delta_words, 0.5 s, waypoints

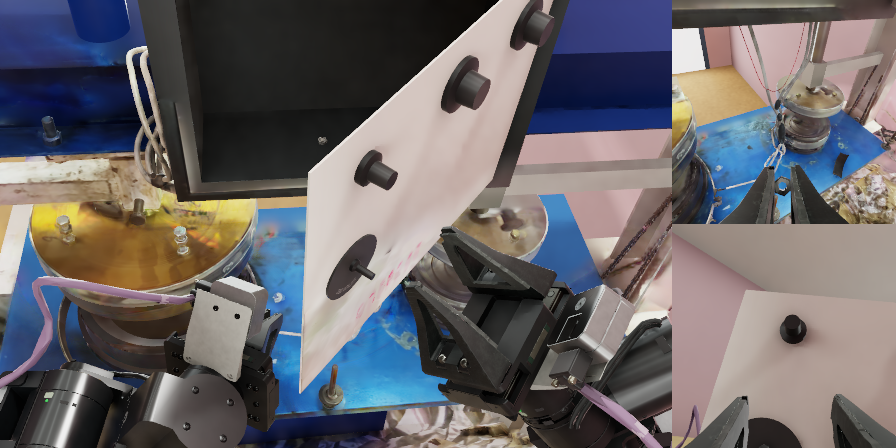R 85 359 279, -66 -72 23, 52 -22 82, 41. L -40 557 363, 44 21 87, 90 -10 -43, 8. Camera 970, 3 75 66, 100 -5 0

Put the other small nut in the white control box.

R away 1 tipaway 0 open 1 L up 109 away 51 tipaway 2 cw 1 tipleft 6 close 8
